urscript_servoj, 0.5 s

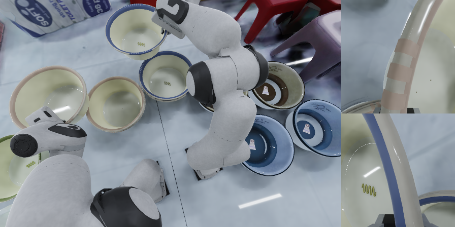R joints -13 25 4 -94 34 126 47, 710 -220 298, 26 45 -85, -43 -74 -52, 8. L joints 30 -22 -1 -159 -30 166 -4, 388 416 291, 49 14 -86, 83 22 51, 8. Camera 75 -2 926, 26 -10 -96, -38 -93 0
servoj([-0.2192, 0.4447, 0.0738, -1.6413, 0.6019, 2.2039, 0.8250]) # right
rq_move(228) # right
servoj([0.5272, -0.3753, -0.0242, -2.7768, -0.5260, 2.8996, -0.0680]) # left
rq_move(228) # left

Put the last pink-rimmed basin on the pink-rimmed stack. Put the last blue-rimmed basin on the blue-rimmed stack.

servoj([-0.2890, 0.2724, 0.0723, -1.8787, 0.6307, 2.1904, 0.6671]) # right
rq_move(255) # right
servoj([0.4103, -0.5470, 0.0671, -2.8853, -0.5525, 2.7805, 0.1412]) # left
rq_move(255) # left
